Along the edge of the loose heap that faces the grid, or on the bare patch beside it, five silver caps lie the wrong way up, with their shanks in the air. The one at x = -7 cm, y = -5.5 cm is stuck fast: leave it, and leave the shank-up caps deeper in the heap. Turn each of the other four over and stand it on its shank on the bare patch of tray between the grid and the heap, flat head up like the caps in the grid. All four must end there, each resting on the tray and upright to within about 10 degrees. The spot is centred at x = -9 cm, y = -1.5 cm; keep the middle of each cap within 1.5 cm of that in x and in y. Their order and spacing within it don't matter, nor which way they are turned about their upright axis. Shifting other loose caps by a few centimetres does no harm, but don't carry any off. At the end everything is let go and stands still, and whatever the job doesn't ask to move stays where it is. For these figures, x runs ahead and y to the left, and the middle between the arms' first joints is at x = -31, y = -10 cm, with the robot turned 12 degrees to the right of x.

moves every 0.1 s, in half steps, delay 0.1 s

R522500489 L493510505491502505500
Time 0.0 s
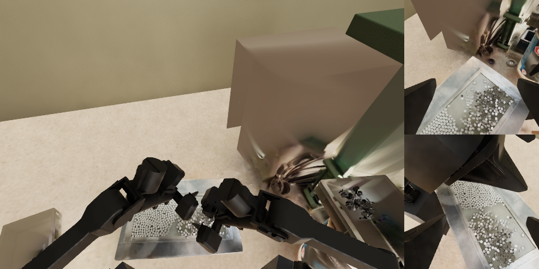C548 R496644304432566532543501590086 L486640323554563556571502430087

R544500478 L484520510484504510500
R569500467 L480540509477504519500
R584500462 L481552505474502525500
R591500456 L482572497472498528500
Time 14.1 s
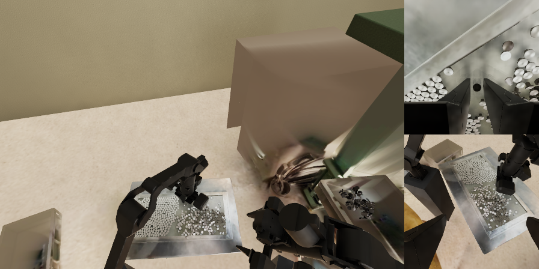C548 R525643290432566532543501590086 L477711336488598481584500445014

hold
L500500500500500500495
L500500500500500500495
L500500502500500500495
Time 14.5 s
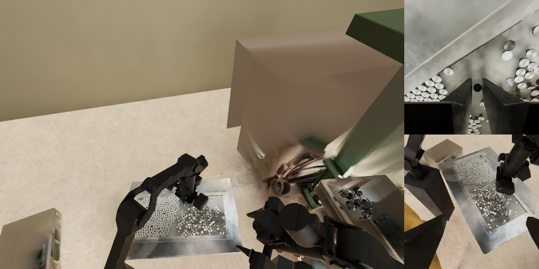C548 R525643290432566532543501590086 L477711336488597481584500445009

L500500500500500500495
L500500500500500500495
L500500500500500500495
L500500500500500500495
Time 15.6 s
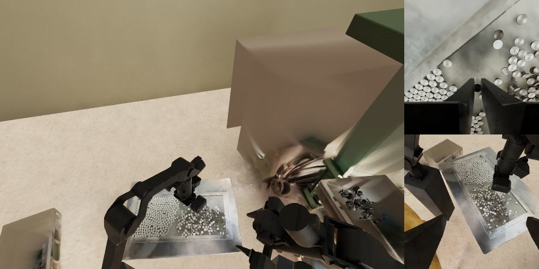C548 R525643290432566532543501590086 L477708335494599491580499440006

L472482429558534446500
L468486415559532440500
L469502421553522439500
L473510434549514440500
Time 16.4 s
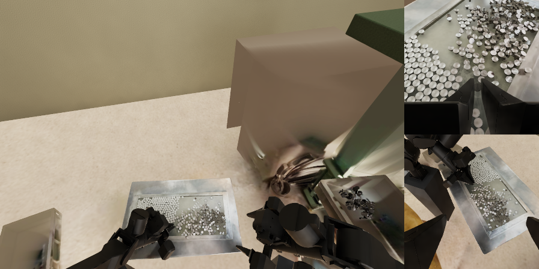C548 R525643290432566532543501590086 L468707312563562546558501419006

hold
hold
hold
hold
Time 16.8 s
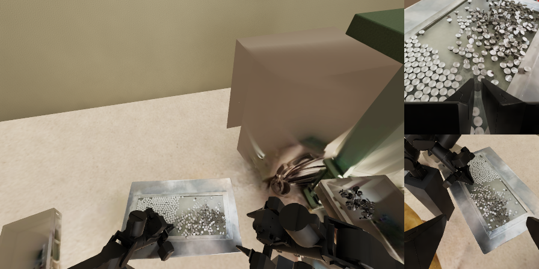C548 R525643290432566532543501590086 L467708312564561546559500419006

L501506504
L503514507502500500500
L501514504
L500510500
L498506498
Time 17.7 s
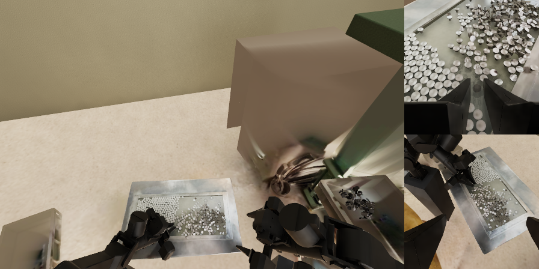C548 R525643290432566532543501590086 L468710313564561547558501419014

hold
hold
hold
hold
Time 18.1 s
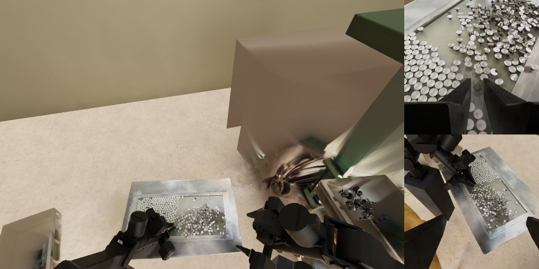C548 R525643290432566532543501590086 L468710313564561547559501419012

hold
L500494498
L500484500
L502482502487500518500
L501482504475498535500
L505484507460498557500
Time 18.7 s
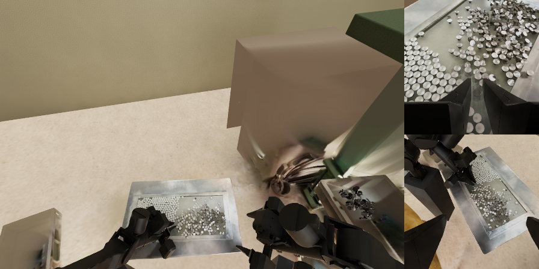C548 R525643290432566532543501590086 L468708313559568543559500419012

L508486513450498568500
L515492520443496575495
L515500524440492580495
L515508520440492578496
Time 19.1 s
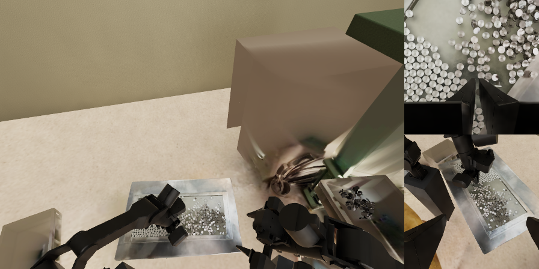C548 R525643290432566532543501590086 L470705315525595518559500420004

L514512518443492573500
L508514511453494558509
L505512507461496547509
L502508502479496523509
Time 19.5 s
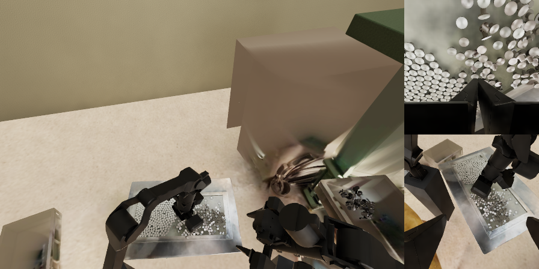C548 R525643290432566532543501590086 L473708319472593477564500423005

L500502500493498507500
hold
hold
hold
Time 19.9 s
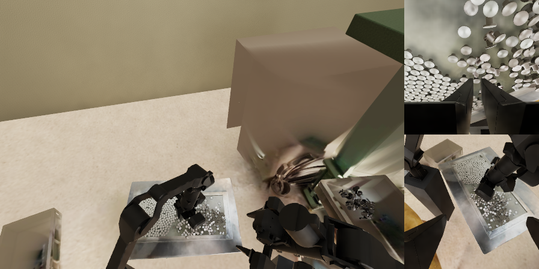C548 R525643290432566532543501590086 L473709319466590471564500424008

L500500500
L500502500
L500504500
L498506500
L500506500
L500506500
hold
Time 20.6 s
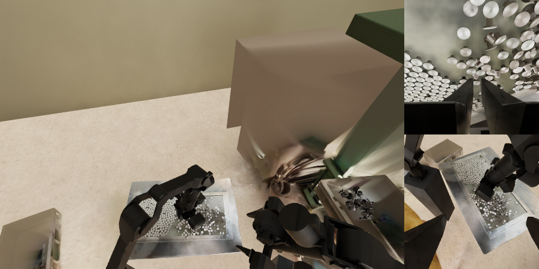C548 R525643290432566532543501590086 L473710319466590471564500424008

hold
L500502500502500500495
L500502500500500500495
hold
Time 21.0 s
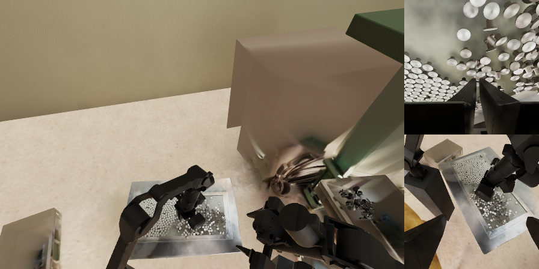C548 R525643290432566532543501590086 L473710319466590472564500424002

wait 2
L498500500
L498498500
L498494500
L498492500
L500486502
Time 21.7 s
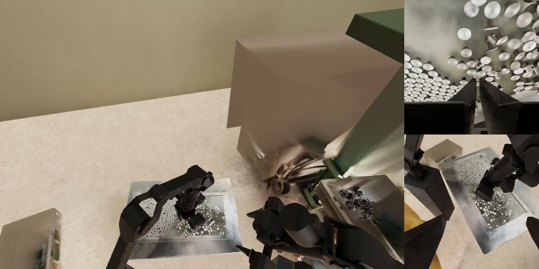C548 R525643290432566532543501590086 L472710319466590471565500424002

L500482502
L500488500
L500496500
hold
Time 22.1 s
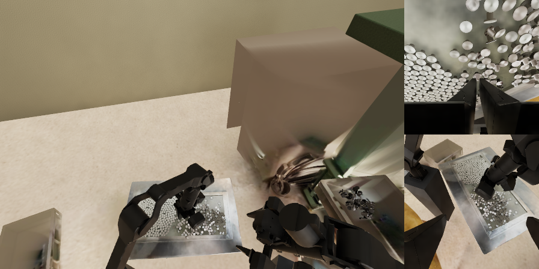C548 R525643290432566532543501590086 L472707319466590471565500424002

hold
L500496502514496486500
L501492506526490471500
L506490517543484456500
L507490523552482447500
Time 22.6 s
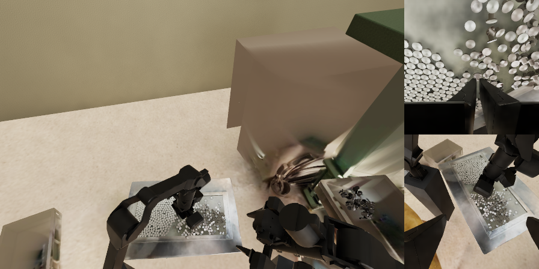C548 R525643290432566532543501590086 L472706320479596482568501426002

L509492536563480442500
L512494546569480439500
L513498550573482440500
L513500548575484442500
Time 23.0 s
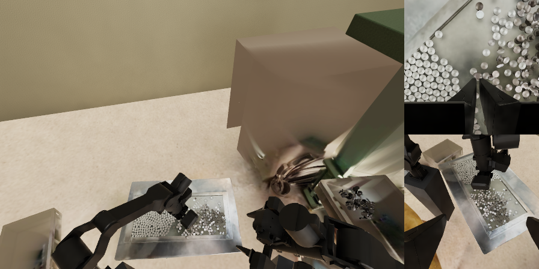C548 R525643290432566532543501590086 L474705327519595525578501437002

L511504538570490447500
L508504529567496453500
L504506517554500463500
L501504508545500470500
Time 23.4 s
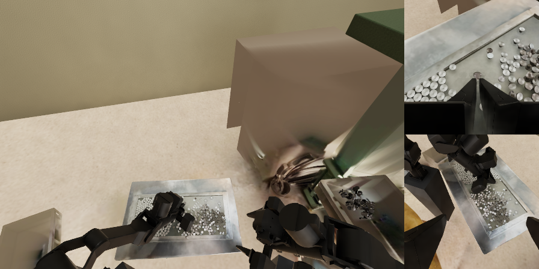C548 R525643290432566532543501590086 L477707335545561565582501442002

L501508504525500483500
L500514502507500495500
L498516500
L498510500
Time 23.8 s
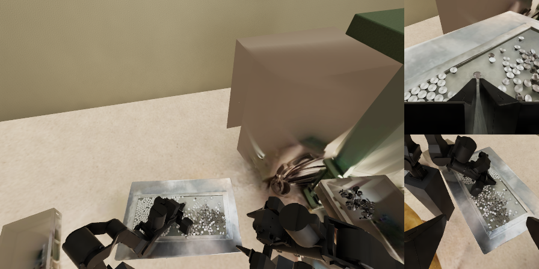C548 R525643290432566532543501590086 L477709335550547573582501443002

L500502500502500500513
L500502500500500500513
L500502500500500500508
hold
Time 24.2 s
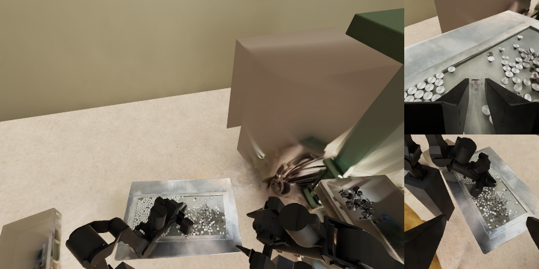C548 R525643290432566532543501590086 L477710335551546572581501442016

hold
hold
hold
L498496500
L500492500
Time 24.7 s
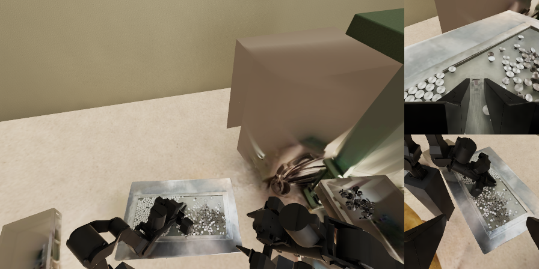C548 R525643290432566532543501590086 L477710335551546572581501442015

L500492500482500512500
L502490500466500523500
L500496498446500539500
L502494502435500545500
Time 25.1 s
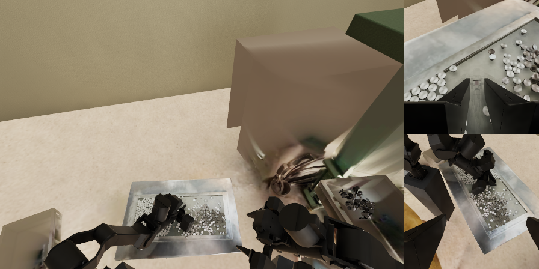C548 R525643290432566532543501590086 L477709335546559566582501442015

L501494504426500550500
L503496505422500553500
L502502502424498554500
L502504502428500550500
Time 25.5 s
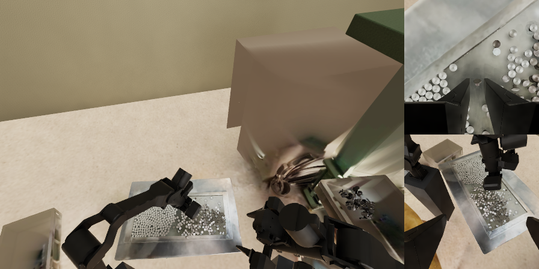C548 R525643290432566532543501590086 L477708337519594528581501442015

L502508500440500540500
L502506502453500532500
L500504500475500517500
L498502498491500505500
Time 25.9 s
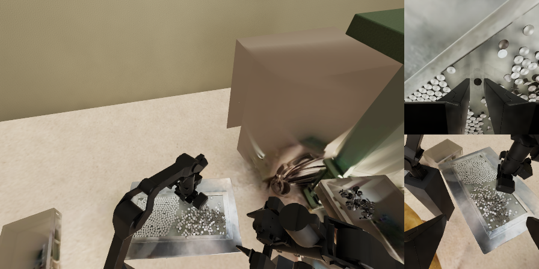C548 R525643290432566532543501590086 L477709337488598484581500442015

hold
hold
hold
hold
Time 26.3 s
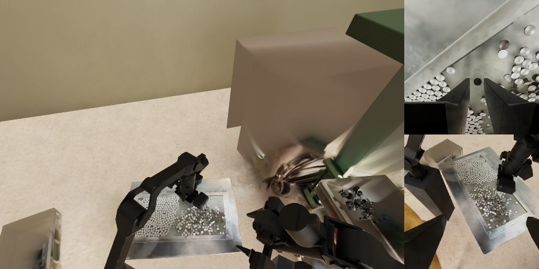C548 R525643290432566532543501590086 L478709337488598483581500442015

L502504500500496500500
L506506503500492500500
L504508503500494500500
L502508502
L500508502
L500508500
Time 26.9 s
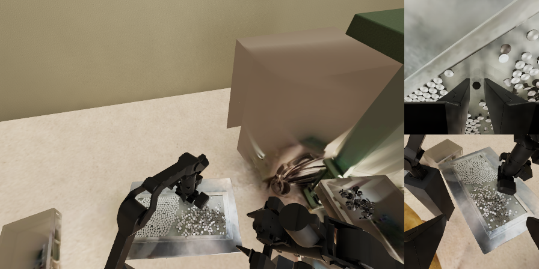C548 R525643290432566532543501590086 L478710337488598482583500445015

L500506500
hold
L500502498500500500495
L500500498500500500495
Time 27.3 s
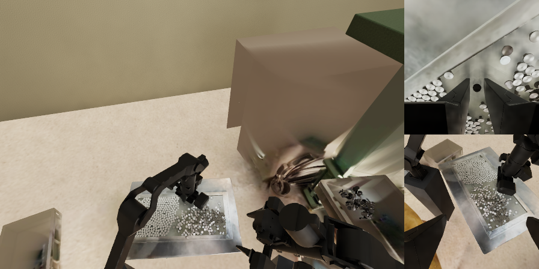C548 R525643290432566532543501590086 L478711337488598482583500445012

L500502500500500500495
L502502500500500500495
L502500498500500500495
L500500498500500500495
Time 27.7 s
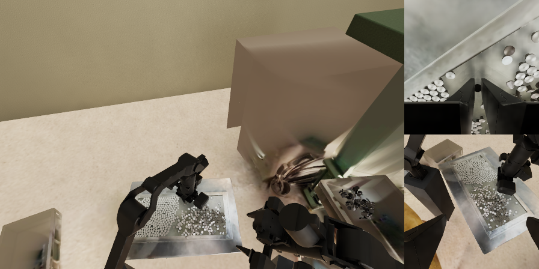C548 R525643290432566532543501590086 L478711338488598482583500445005

L500500500500500500495
L500500502500500500495
L500496500500500500509
L500492500
L495480489520496487500
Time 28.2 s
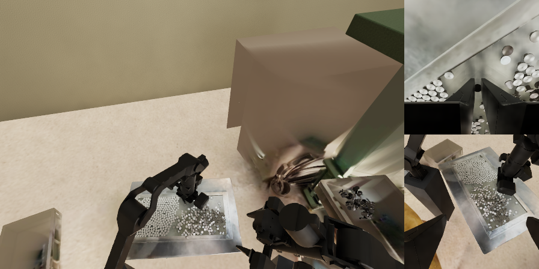C548 R525643290432566532543501590086 L478711337488598482583500445005

L493472479542490474500
L485472451559488466500
L482482453546490474500
L477486434555490471500
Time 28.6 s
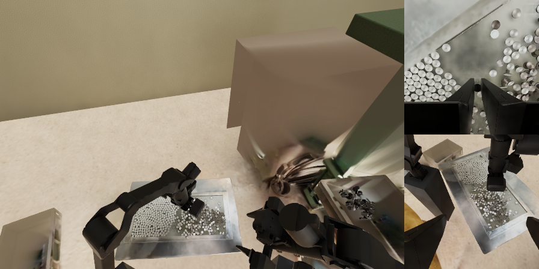C548 R525643290432566532543501590086 L477707332503600505586500449006

L482488453542492478500
L477500432557492470500
L466502410574492462500
L471518421576494462500
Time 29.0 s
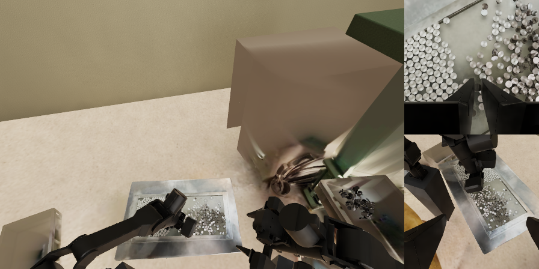C548 R525643290432566532543501590086 L472705317522587544588501453006

L485516462563496467500
L495508489535498483500
L496500497511498493500
hold
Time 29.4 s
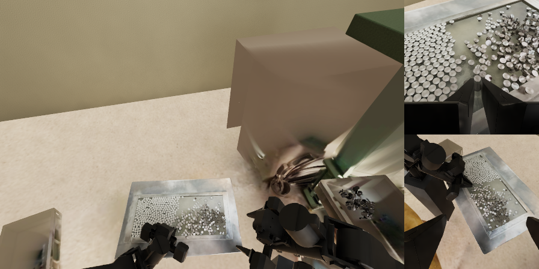C548 R525643290432566532543501590086 L469708309534560572590502456006

hold
L502496502
L500496502
hold
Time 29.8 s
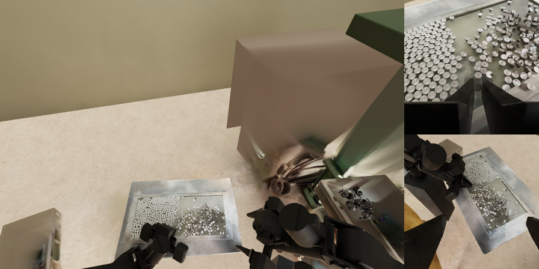C548 R525643290432566532543501590086 L469708309534561571590502456006

hold
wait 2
L500506500
L500514500
L498514500
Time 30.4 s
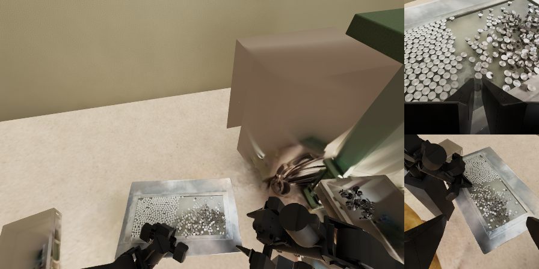C548 R525643290432566532543501590086 L469709309534561572590501456006

L498510500
L500506500
hold
L500502498500500500514
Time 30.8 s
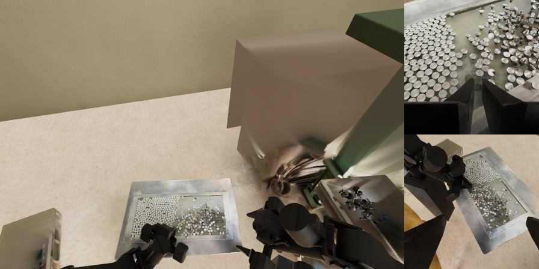C548 R525643290432566532543501590086 L468710309534561572590501456006

L500502500500500500506
L500500500
hold
hold
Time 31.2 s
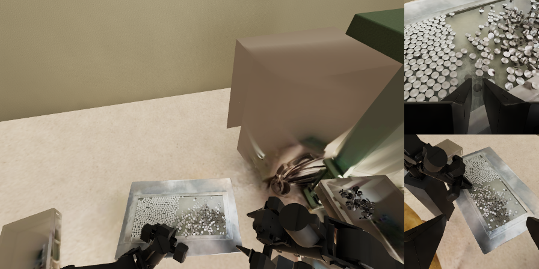C548 R525643290432566532543501590086 L468710309534561572590501456010

hold
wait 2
L500494500
L500486500
L500484500489500507500
